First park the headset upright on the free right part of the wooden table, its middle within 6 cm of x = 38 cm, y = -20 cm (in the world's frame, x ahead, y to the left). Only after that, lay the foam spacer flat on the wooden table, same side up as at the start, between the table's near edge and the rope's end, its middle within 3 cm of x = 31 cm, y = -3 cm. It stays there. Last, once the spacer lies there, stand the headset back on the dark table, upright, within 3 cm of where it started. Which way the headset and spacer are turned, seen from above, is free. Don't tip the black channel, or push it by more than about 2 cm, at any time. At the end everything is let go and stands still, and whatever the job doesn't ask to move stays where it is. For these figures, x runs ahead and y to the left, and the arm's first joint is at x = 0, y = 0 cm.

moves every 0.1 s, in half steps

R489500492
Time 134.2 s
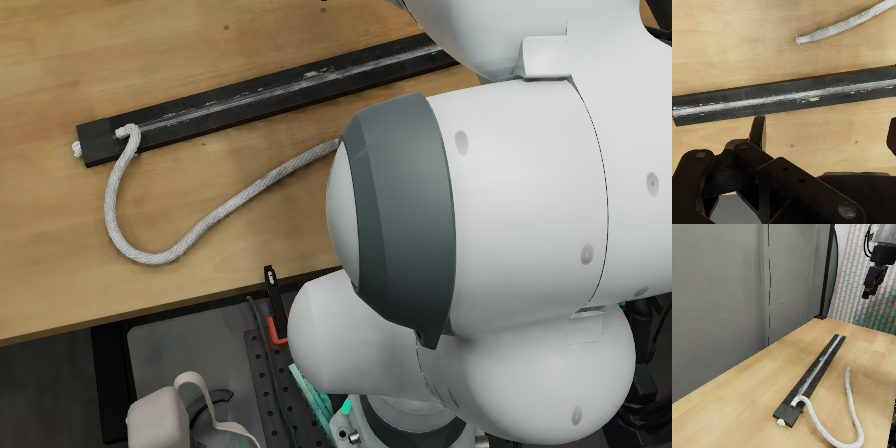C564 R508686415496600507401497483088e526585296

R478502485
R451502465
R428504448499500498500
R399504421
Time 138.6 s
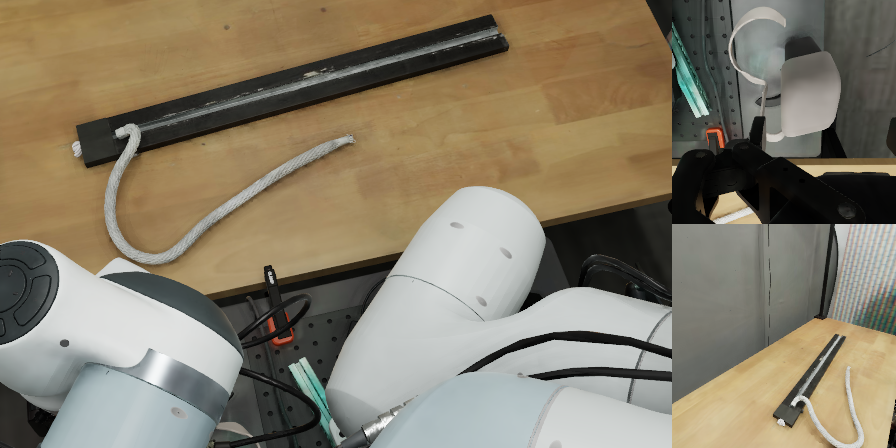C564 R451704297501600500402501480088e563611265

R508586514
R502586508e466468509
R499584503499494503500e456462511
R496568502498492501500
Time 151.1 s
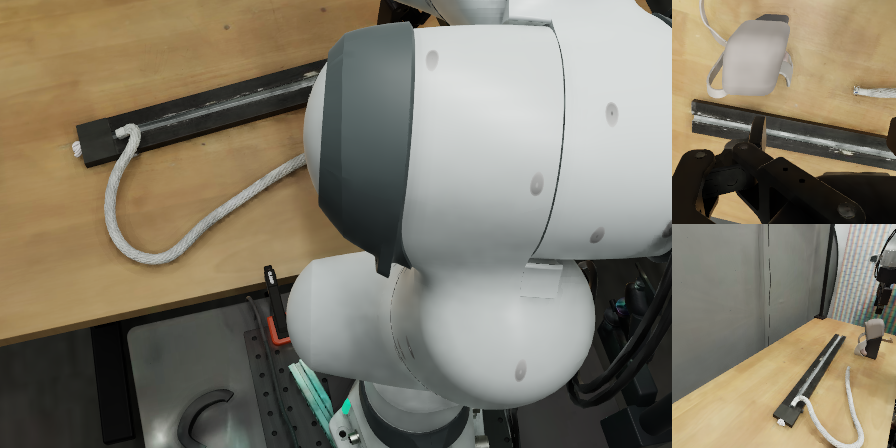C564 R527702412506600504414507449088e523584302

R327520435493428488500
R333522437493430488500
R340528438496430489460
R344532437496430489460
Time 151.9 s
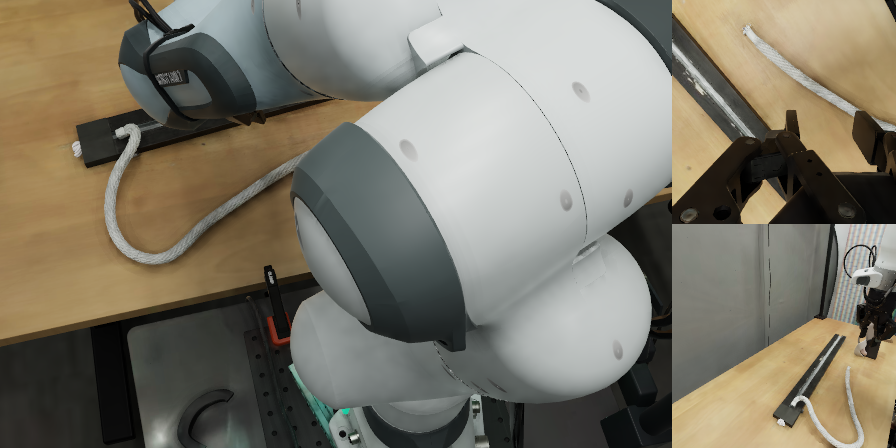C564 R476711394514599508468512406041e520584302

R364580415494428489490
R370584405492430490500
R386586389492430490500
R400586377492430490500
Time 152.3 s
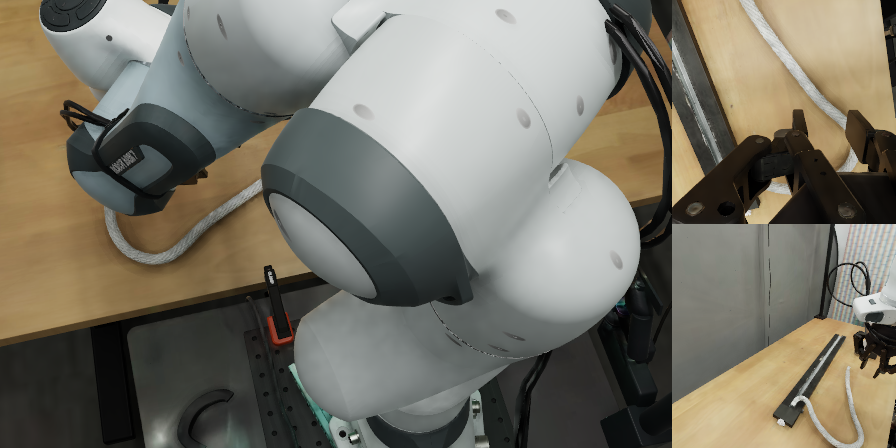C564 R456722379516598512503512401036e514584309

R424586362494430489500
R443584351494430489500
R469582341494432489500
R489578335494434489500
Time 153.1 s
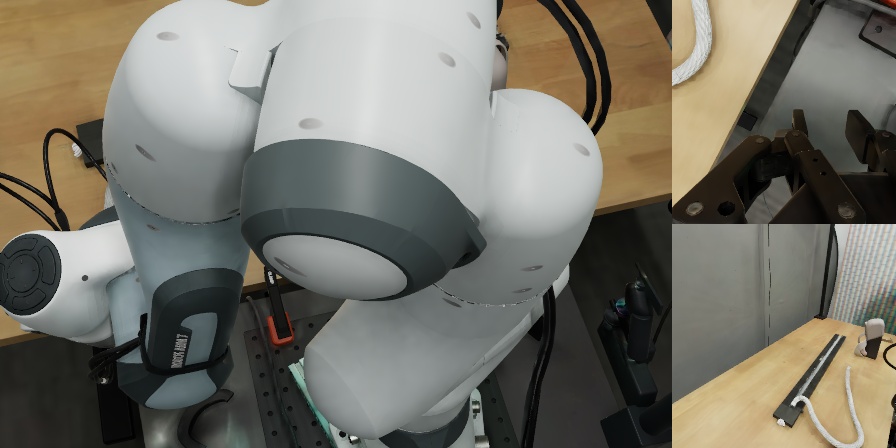C564 R449744332515597521569505427036e505585312

R540552357496444493500
R534546371496452493500
R526536403494466494500
R518528426494474494500
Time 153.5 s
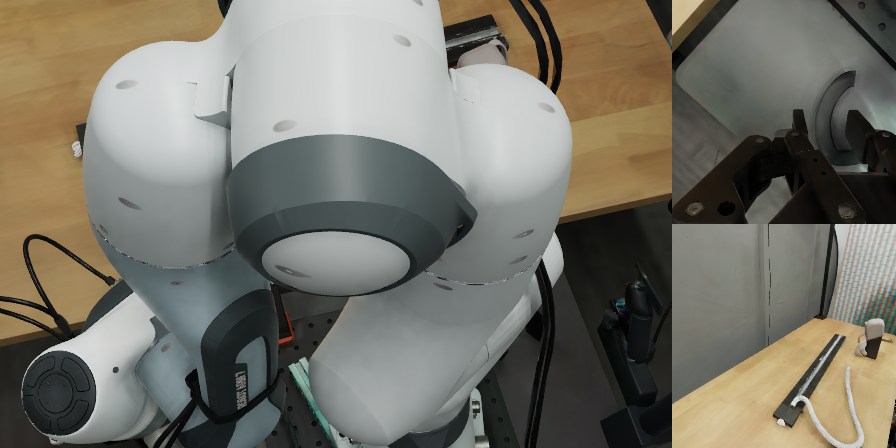C564 R454750314513596524585502447036e500586313

R509518454494486497500
R502510474496494497500
R497504486
R494502489
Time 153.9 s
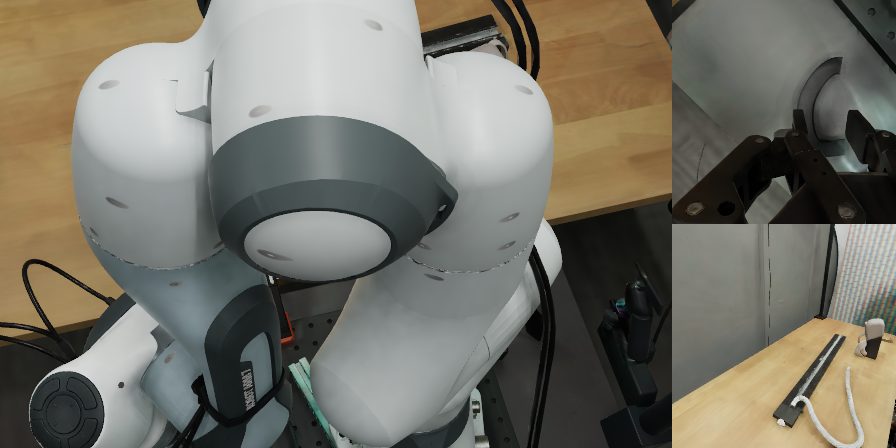C564 R456752310514596523587500450036e498587315

R495500491
R496500493
R497500495
hold
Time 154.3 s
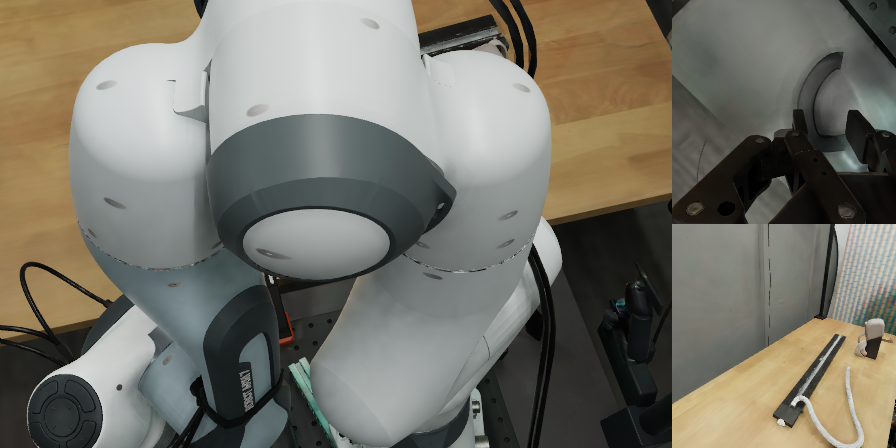C564 R455752309513596523587500451036e497587315

hold
hold
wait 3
R497508511
R494516517
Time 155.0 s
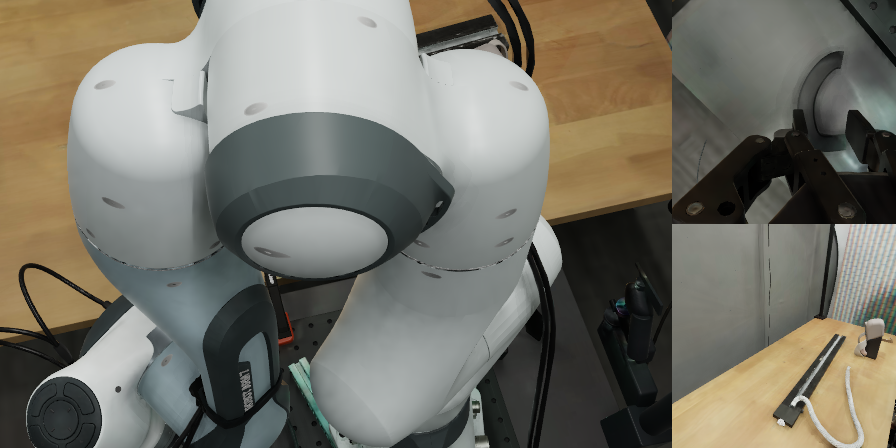C564 R455752310513596524587500451036e496588316

R493528520
R493540520
R497544511
R499544503
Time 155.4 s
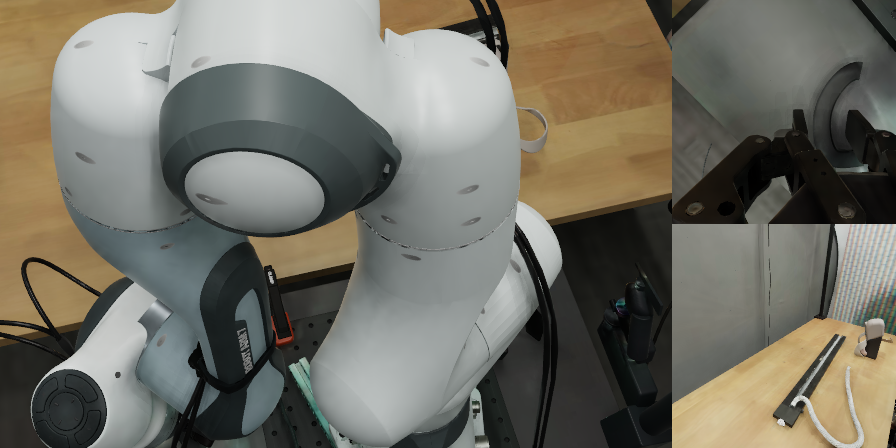C564 R454756313512596524587501451036e491590323

R500536496
R501528493
R500518496499498498493
R501510497500498500493
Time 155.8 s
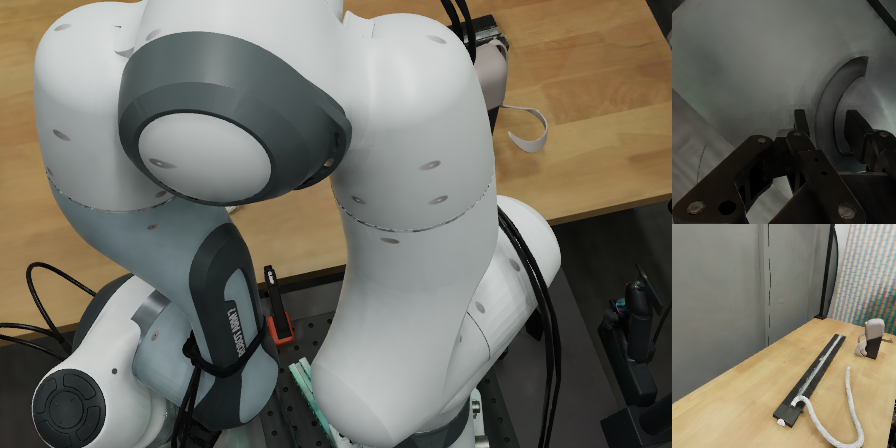C564 R454759312514596523587499450031e486593328

R500506500500498500495
R501504502
R502504504
R504504503
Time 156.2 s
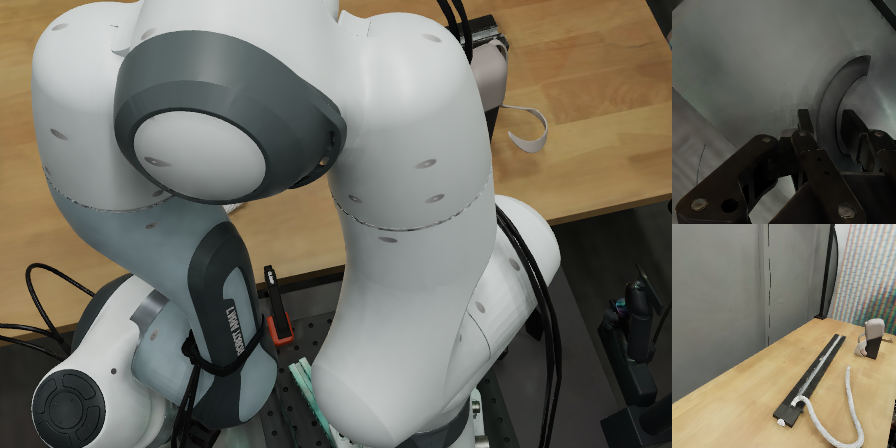C564 R454760313514596523587499451029e486594329

hold
hold
hold
hold
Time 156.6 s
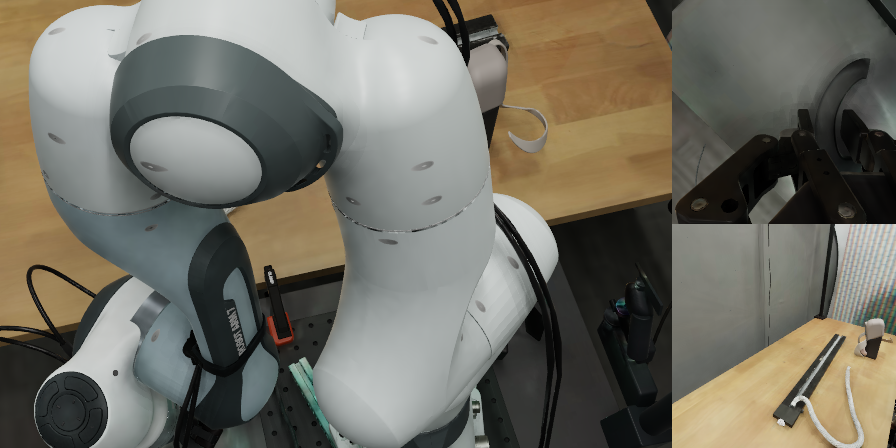C564 R454760313514596523587500451029e485594328

R499498498498500501471
R499498498498500501471
R499498498498500501474
R499498498498500501484
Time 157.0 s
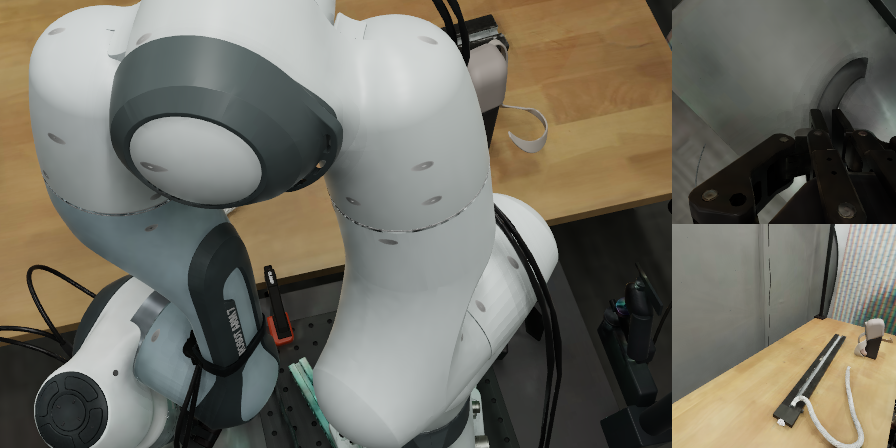C564 R454760313514596523587500451011e485594328

R499498498498500501489
R500498500500500500489
R500498500500500500489
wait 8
R501486502
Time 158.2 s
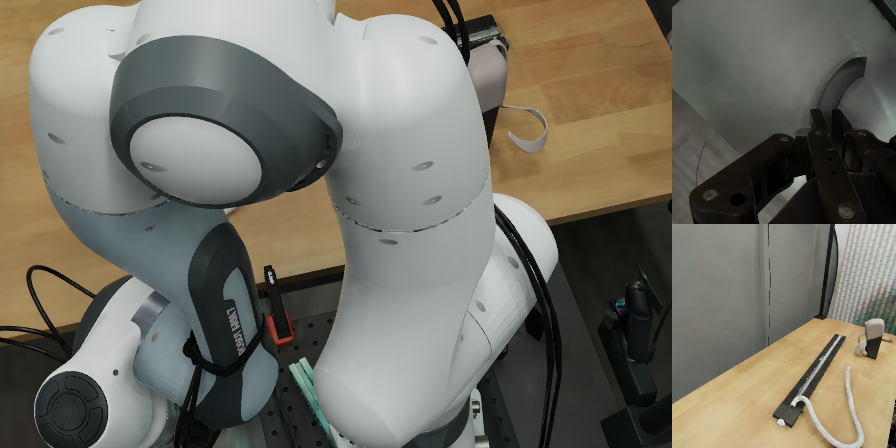C564 R454760312513596523587500451011e485594328

R499472503
R493450516500508500490
R490432531501516502490
R487420551504522503490
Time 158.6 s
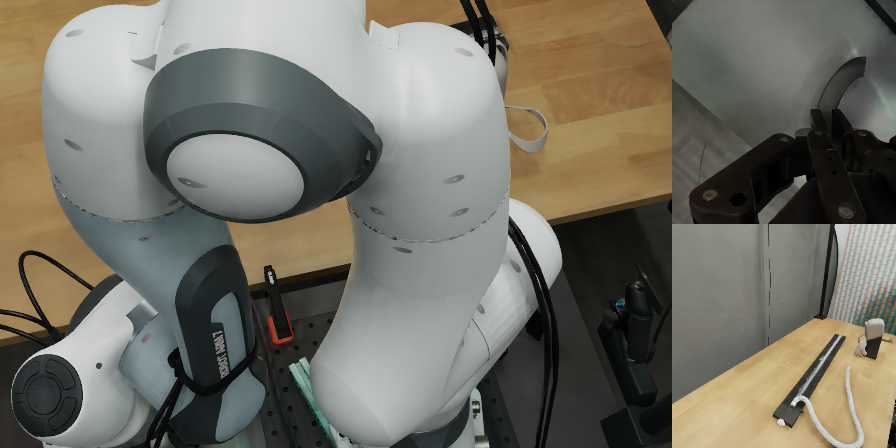C564 R452754313516597519583497444011e492590323

R487416564506524503490
R492420577508524502490
R496428584508524502490
R502440606509528500490
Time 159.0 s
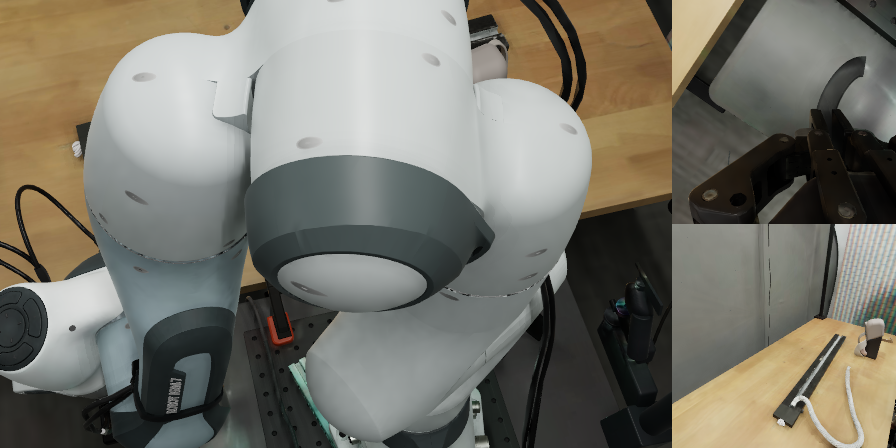C564 R448744322517597517574499432011e504585310

R506450622505534497490
R515468647503542496490
R520482660499550494490
R535496663496554493490
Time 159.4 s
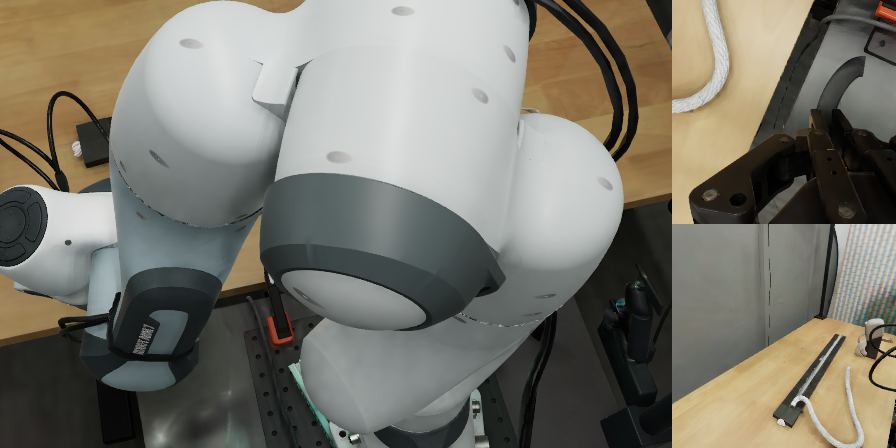C564 R449737344519597516557503418011e508584309

R549504663496556493490
R574514646494556494490
R592522634494558494490
R617526613494558494490
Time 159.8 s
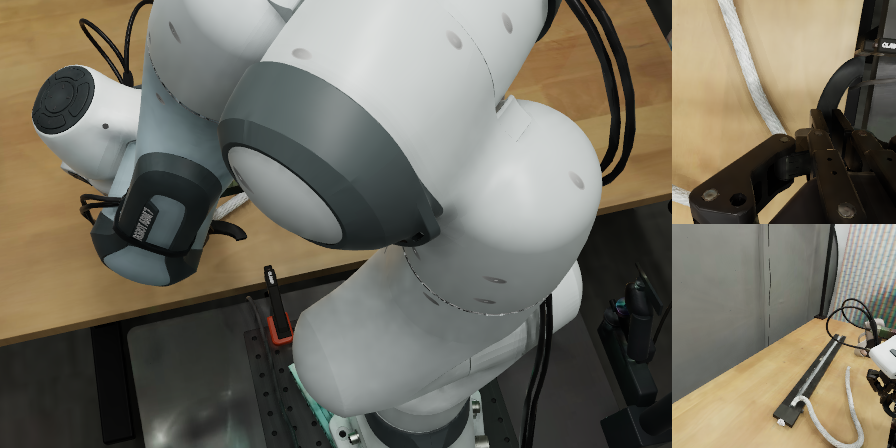C564 R460737368522597509530502405011e509585318

R634528597494558494490
R647528576494558494490
R656530560497558495490
R665532546497558495490
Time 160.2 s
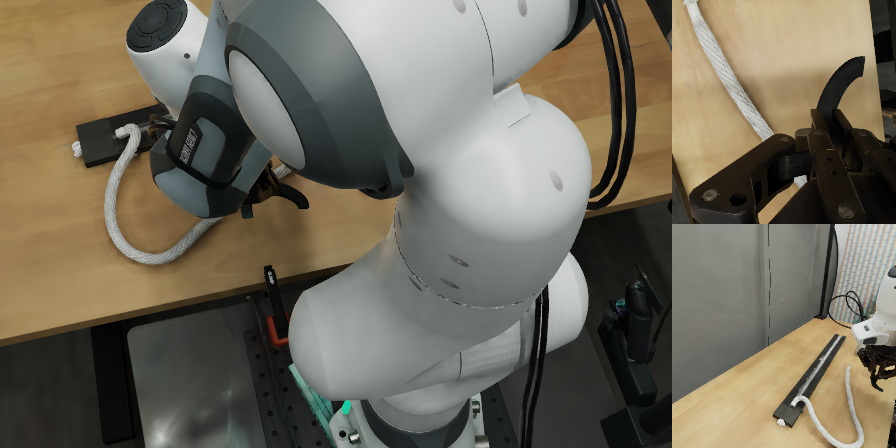C564 R482739382525597501501501400011e512585324

R666532536498558496490
R662544532496558497490
R655556529497556499490
R616582520497540499490
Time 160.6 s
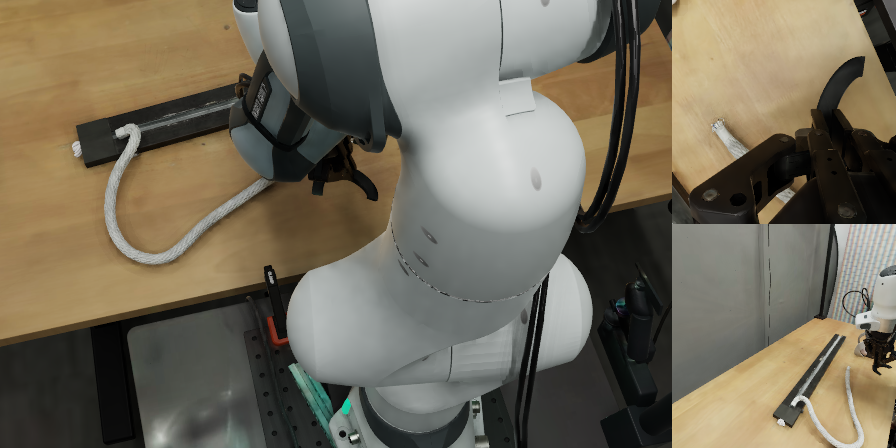C564 R504742388525597495475501403011e517585328

R581606510496522497490
R538606502495510498490
R511600499493504499490
R500578500493504499490
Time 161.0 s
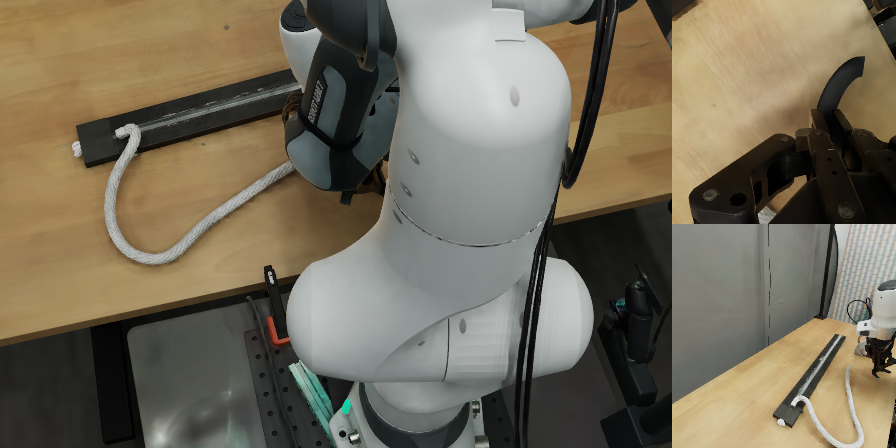C564 R514754390524597492466501406011e520590343

R501560502
R503548501
R504540500
R504532498
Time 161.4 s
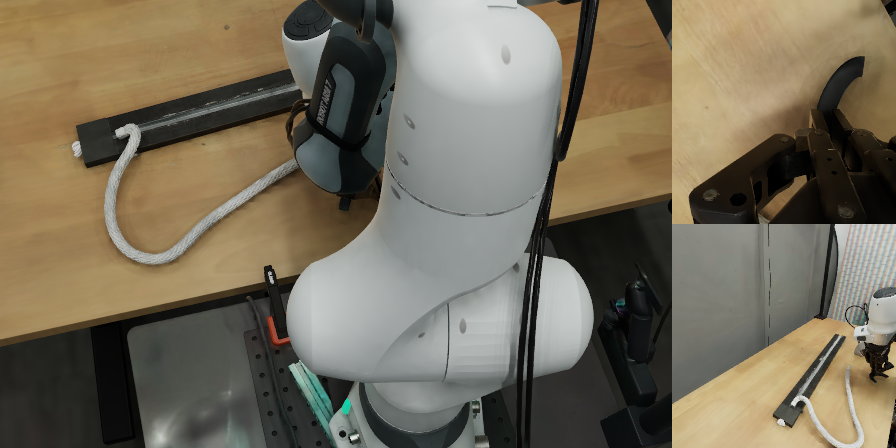C564 R514759390523597491465500406011e520594349

R504526495
R504520495
R504518495
R505516497
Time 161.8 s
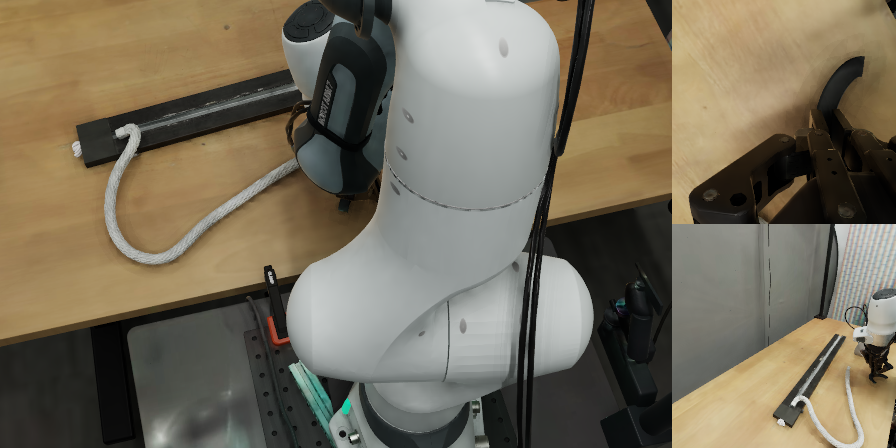C564 R514760390523597491465500406011e520594351

R504516495
R504516495
R503512496
R504508498
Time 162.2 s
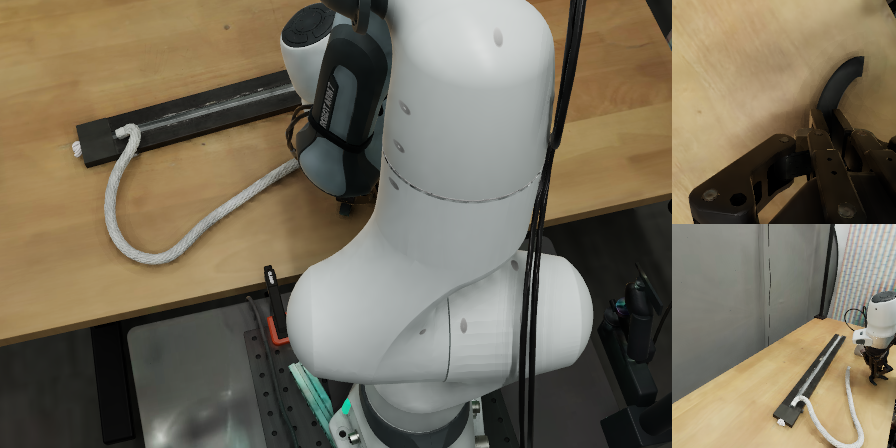C564 R514762390524597490465499406011e520596353

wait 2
R503496501
R502496499
R502496499
R502496499
R502496499
R502496499
R502496499
R502496499
R502496499
R502496499
R502496499
R502496499
hold
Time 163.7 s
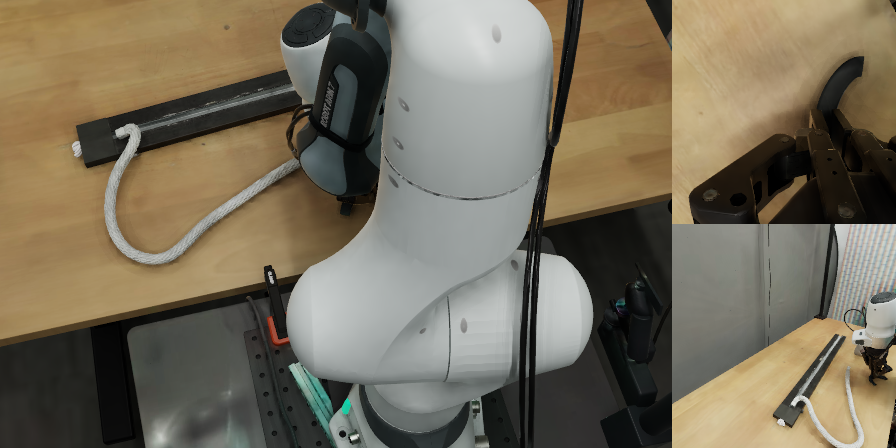C564 R514762390524596490465499406010e520596353

hold
hold
hold
R498500496500498500526
R498500496500498500526
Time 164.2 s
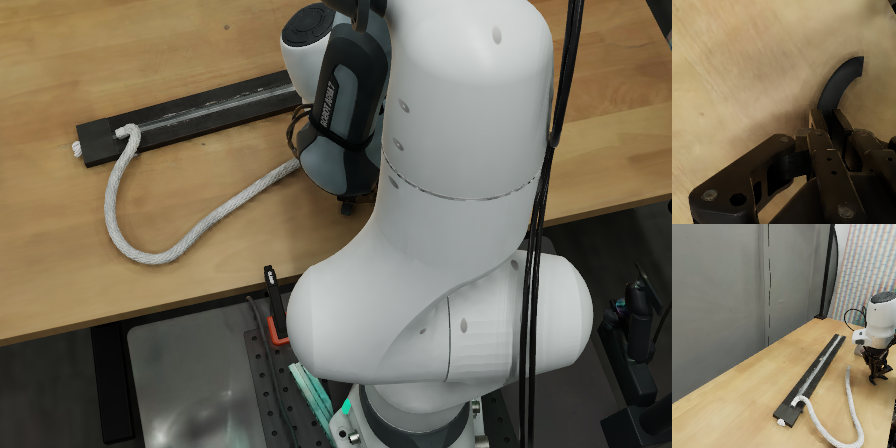C564 R514762390525596490465499406015e520596353

R498500496500498500525
R497500499500500500516
R498500501500500500507
hold
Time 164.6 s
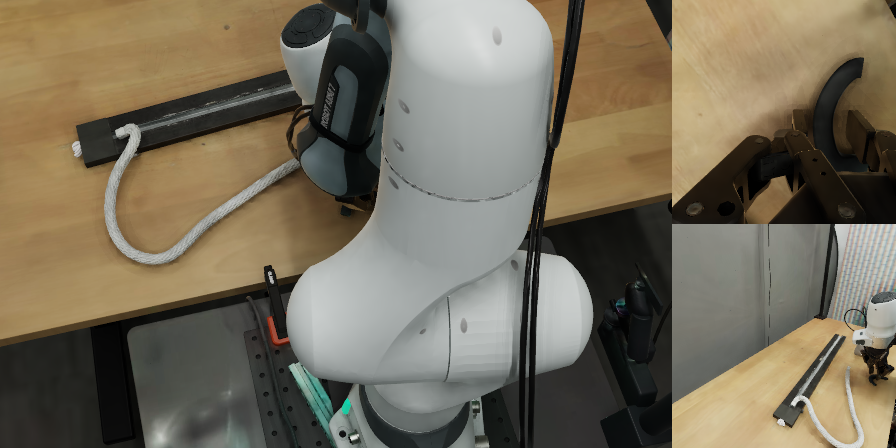C564 R514762390525596490465499406036e520595352

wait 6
R498488501
R498476501
R500452500501502502540
R502434499501504502540
R507408501503516505540
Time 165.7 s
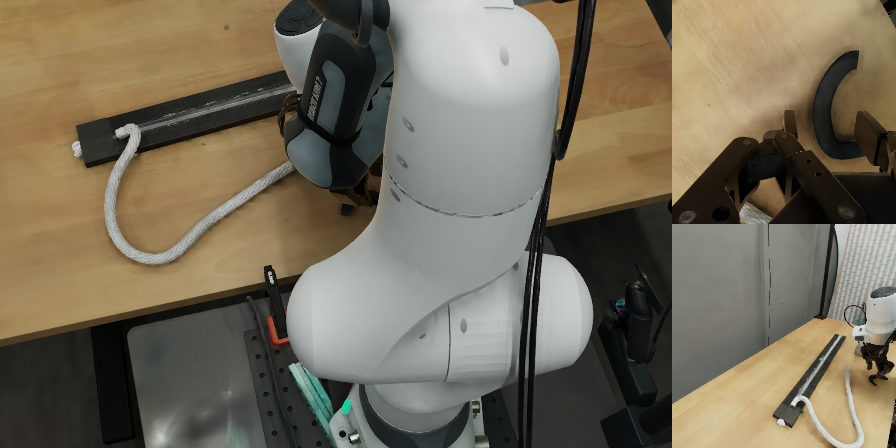C564 R513757391525596490463500407053e519592347

R511388503506526506540
R515362506509538509531
R516342507512546509521
R516328509515550510512
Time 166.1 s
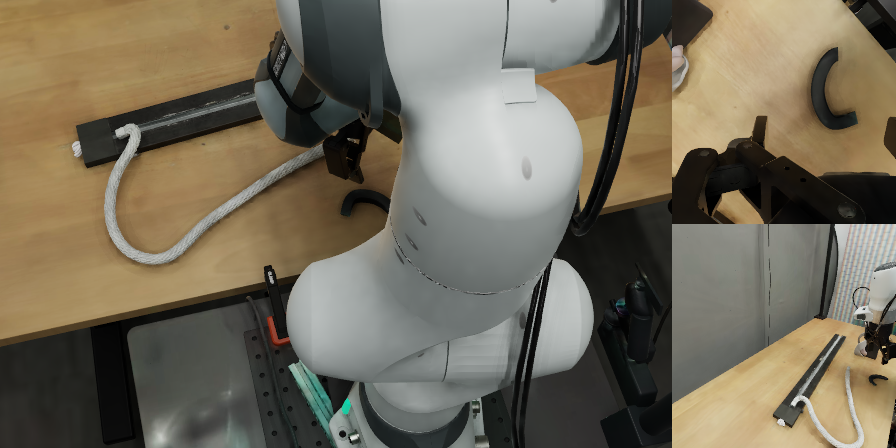C564 R514738393519597488445501417086e519586327

R517322511515552510500
R530328518516554512500
R545336528516556512500
R577364549516558512500
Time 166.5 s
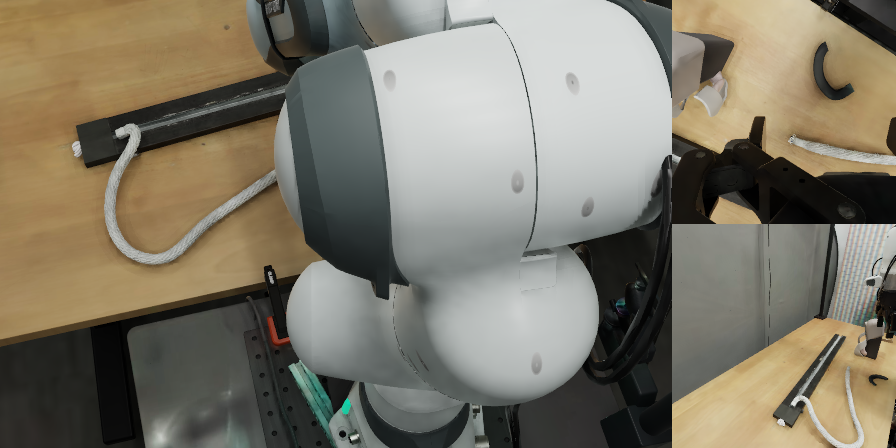C564 R518713396512599492425504434088e520584303

R602390565514562513500
R621434575512560514500
R630470579510560515500
R620500573507552512500
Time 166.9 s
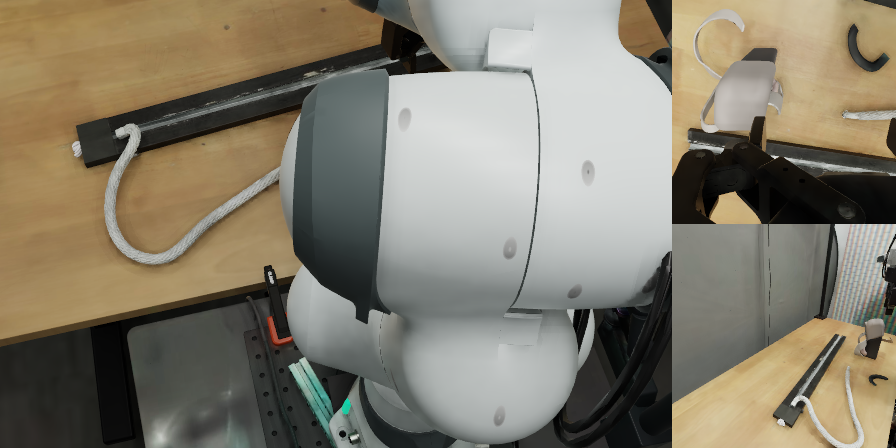C564 R535701404505600497409504459088e521584298

R607518569504546511500
R579524564505536509500
R560526558504528507500
R539522545503518505500
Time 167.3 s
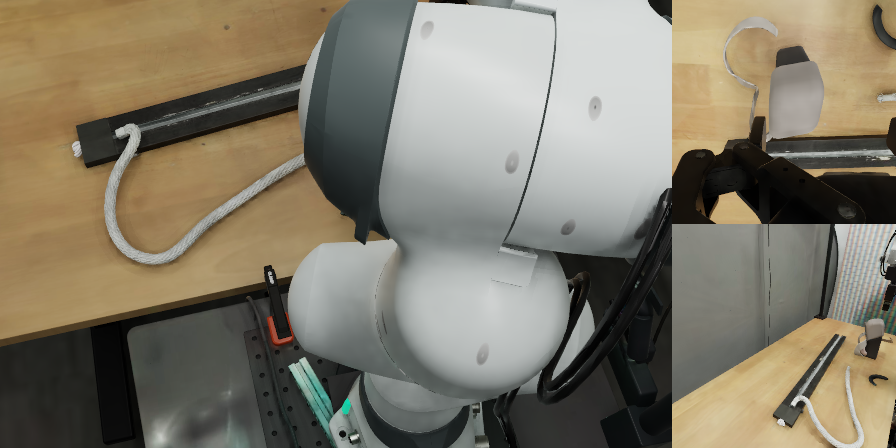C564 R546702410501600498403501474088e523583305

R525516537504512503500
R518512529504508503500
R515510526504506503500
R514508522504504503500
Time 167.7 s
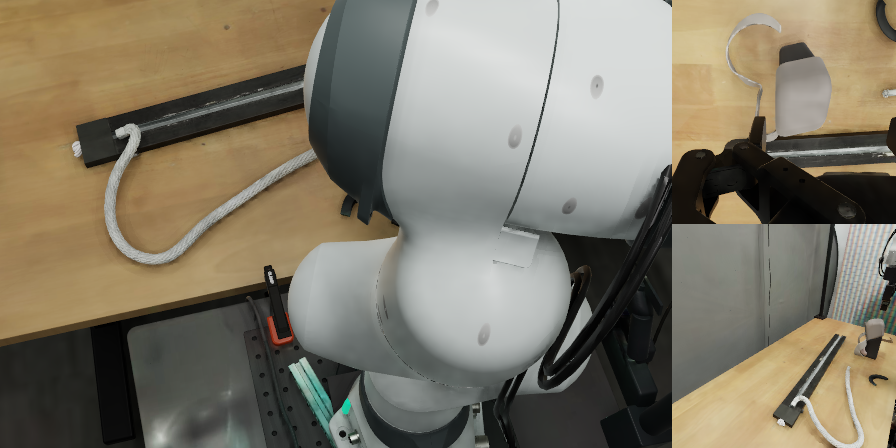C564 R546702411501600498403500476088e523583307

R514510522
R514510517
R511508512
R507506508
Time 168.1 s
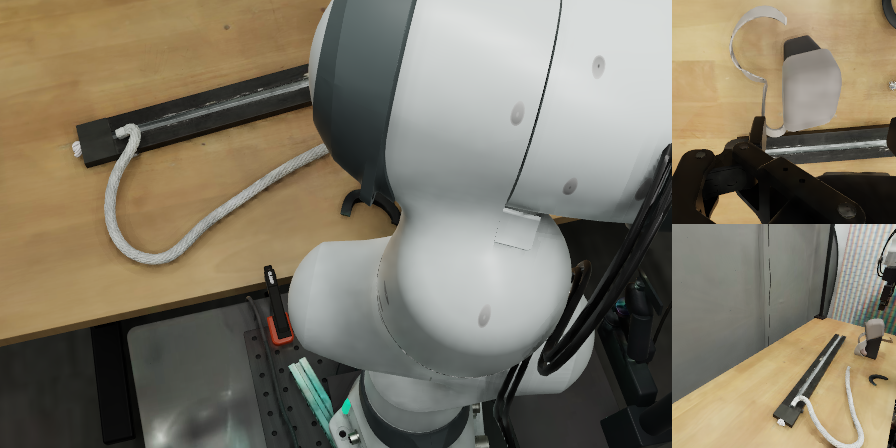C564 R548704414500600499402500479088e524583310

R502502504
hold
R497496499
R498496496
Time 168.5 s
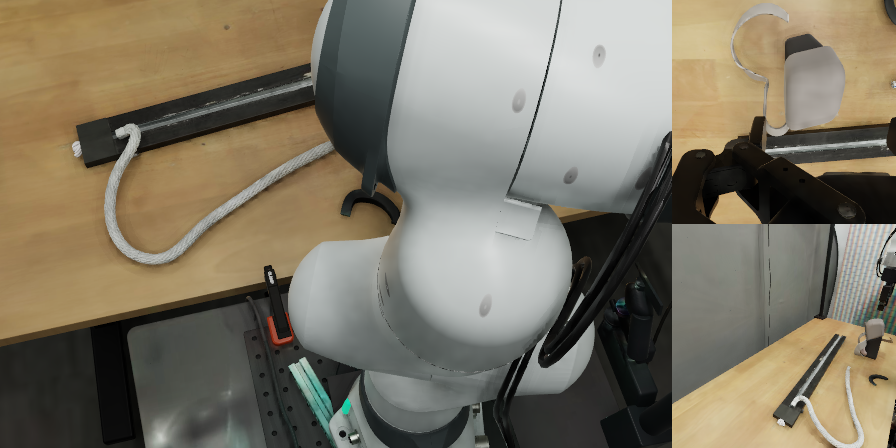C564 R549704414500600499402500478088e524583311

R498496496
R498498496
R498498496
R498498496
R498498496
R498498496
R498498496
R498498496
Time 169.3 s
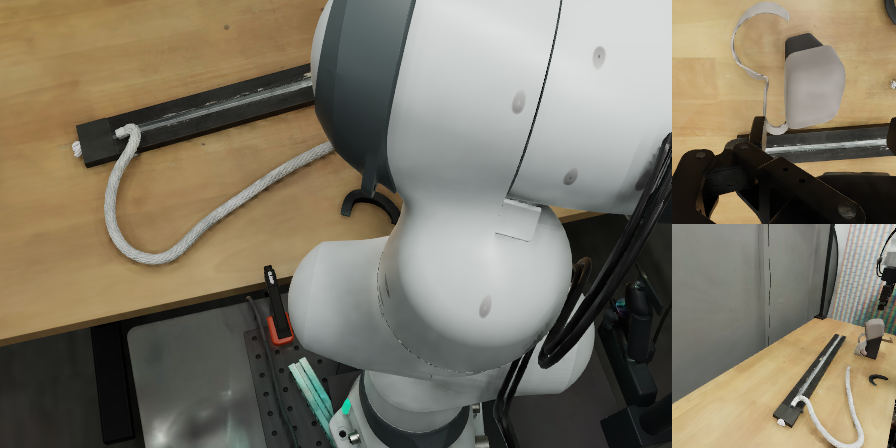C564 R549704414500600500402500478088e524583311

R498498496
R498500496
R497502495
R497502495
R498502496
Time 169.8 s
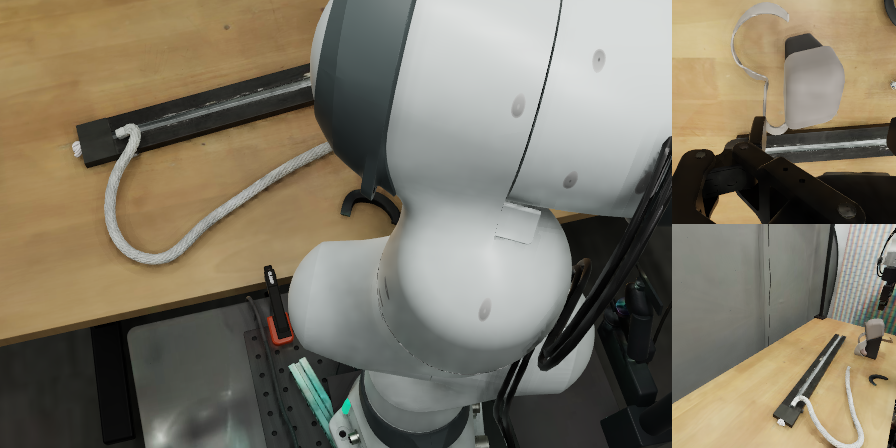C564 R548704414500600500402500478088e524583310

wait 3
R500514500
R499528503
R500554504
R501578511
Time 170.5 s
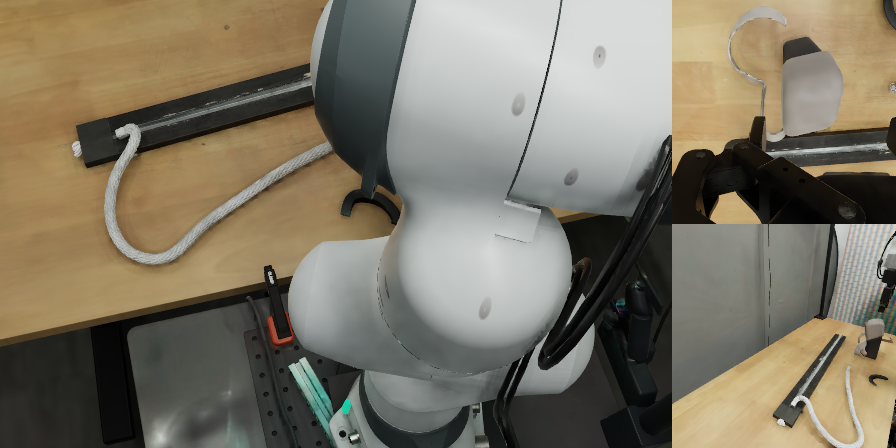C564 R548707413500600500402499478088e524583311

R502596512
R505604513
R505592513
R505576513
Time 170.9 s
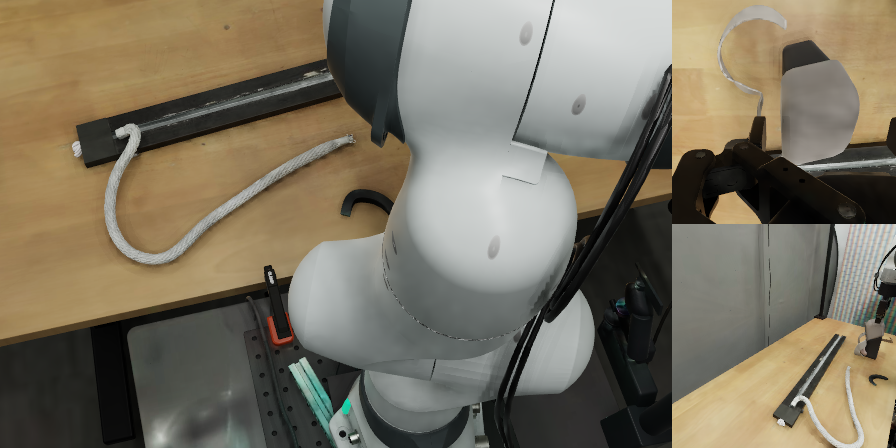C564 R548719413500600499402499478088e526584319

R505556513
R505542513
R505528513502500499460
R504520511502500499460
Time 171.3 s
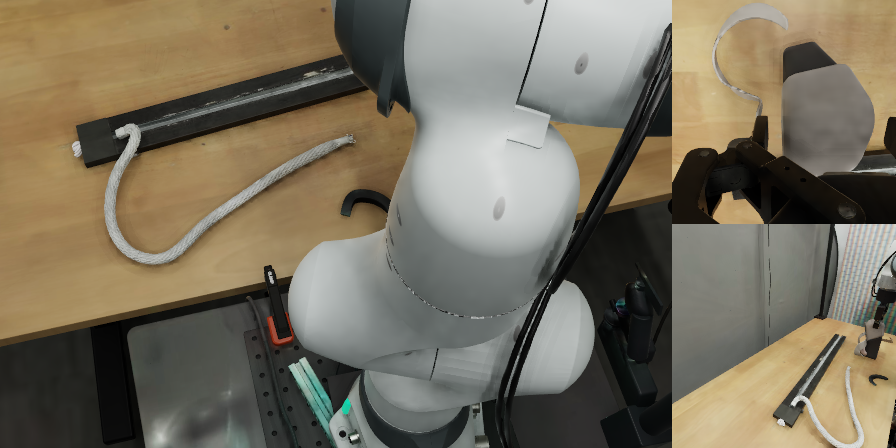C564 R548724413500600499402499478080e526585324

R504514511502500499460
R504512511502500499460
R503510510502500499460
R503512510500500500460
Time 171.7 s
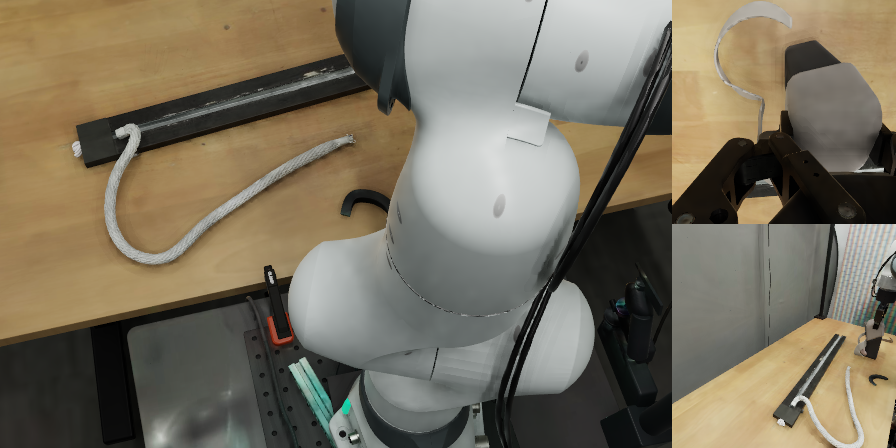C564 R548724413500600499402500478052e527585324

R502512508500498500460
R502512508500498500460
R502512508500498500460
R500512509500500500460
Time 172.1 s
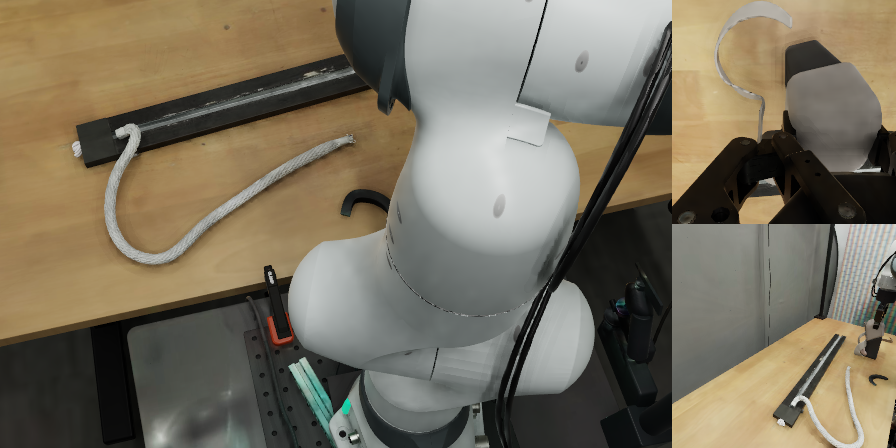C564 R548724414500600499402500478050e527585324

R500512509
R500512509
R499512507
R499512507
R499512507
R499512507
R499512507
R499512507
R499512507
R499512507
R499512507
R499512507
R501498506
R500484504
R501456502
R500426500
R488384495
R477344495
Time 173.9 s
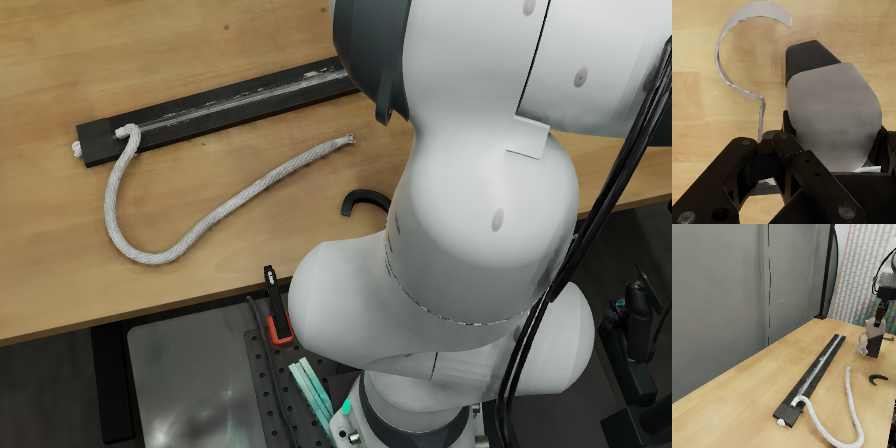C564 R548719413499600498402498478050e526584320

R434340479
R394350465
R356390447
R335426433
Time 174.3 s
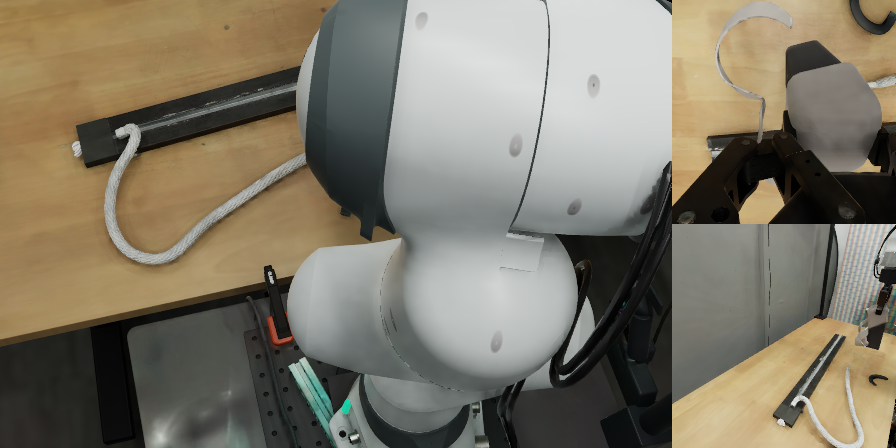C564 R533703410498600498403498476050e522584305

R330454425
R336466422
R341466423503506496490
R344464429503506496490
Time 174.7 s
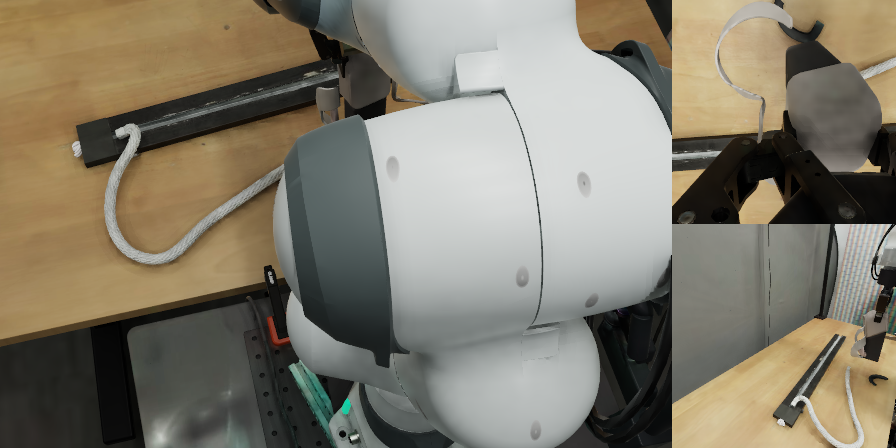C564 R506702400498600498403498476050e520585294

R345462430504506495490
R346462432505506497490
R348462424505506497490
R352464417504506498490
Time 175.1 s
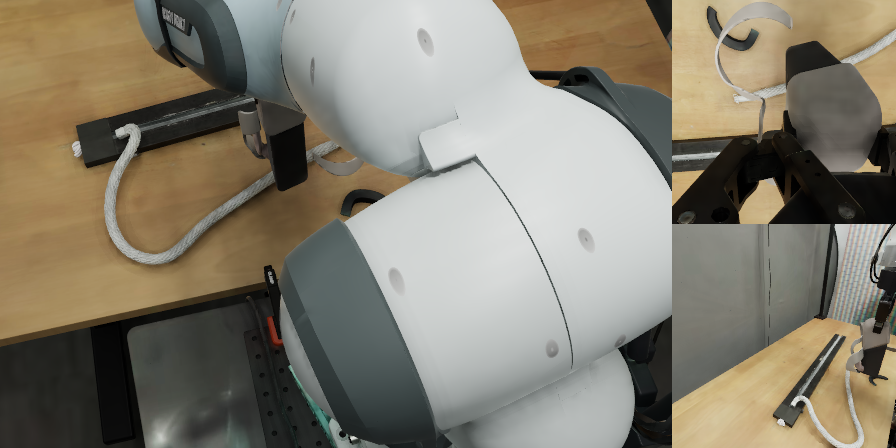C564 R480700390498600498403498476050e520586287

R362466403503504496490
R369466392503504496490
R386466376503506496490
R398466365505506497490
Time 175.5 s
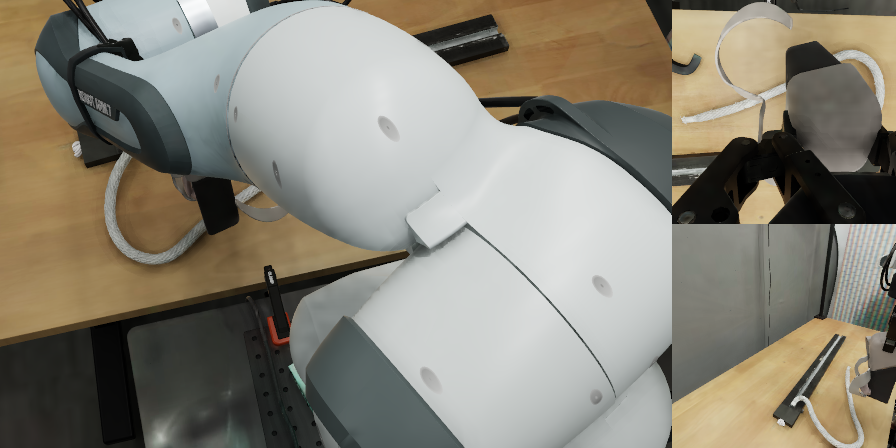C564 R459700373498600497403497476050e522588282

R422468351505506497490
R442472340505506497490
R469474332508506498490
R486476330508506498490
